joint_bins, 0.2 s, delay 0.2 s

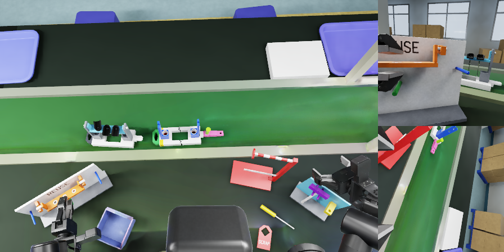R joints 23 -20 -42 -133 1 54 65, 354 -427 252, 75 33 -57, 40 -92 -1, 107. L joints -69 95 -150 -116 10 20 73, 230 499 138, 95 21 -23, -20 -14 -97, 29. Camera 76 23 1252, 38 2 -92, 1 -100 -2

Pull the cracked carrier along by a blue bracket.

128 128 128 128 128 128 128 255 132 147 130 117 110 129 121 71
